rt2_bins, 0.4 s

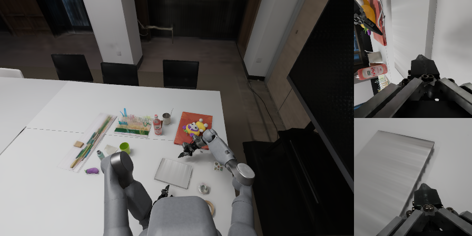R 612 -15 50, -14 72 -68, 98 19 0, 0. L 403 57 45, 82 -27 -50, -47 16 -87, 0. Camera -48 10 1161, 69 -1 -72, -2 -100 0

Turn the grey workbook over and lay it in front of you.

0 128 128 126 127 128 128 255 128 128 128 128 128 128 255
